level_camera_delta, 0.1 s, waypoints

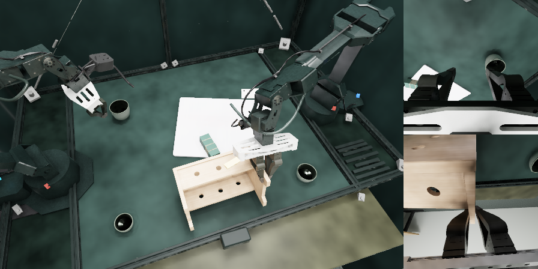R 160 565 287, 8 90 -43, 97 3 26, 10. L -293 532 483, 20 96 19, -69 0 72, 55. Camera 705, 0 81 59, 100 -1 0

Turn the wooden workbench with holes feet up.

R497526499501499497490 L499500500502500500500
